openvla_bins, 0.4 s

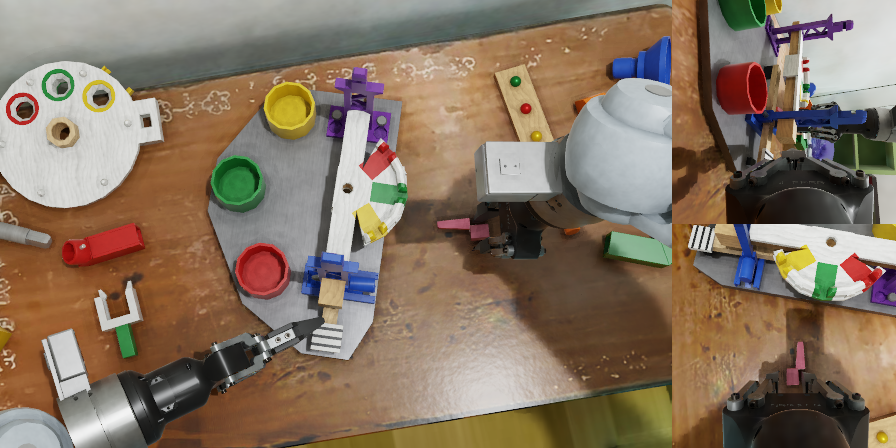R 154 11 863, -21 23 95, -3 -97 22, 27. L -20 97 791, 87 -37 33, 23 -28 -93, 0. Camera 864, -2 -23 -97

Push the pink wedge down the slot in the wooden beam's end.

128 125 130 128 125 119 0 128 128 128 128 128 128 0
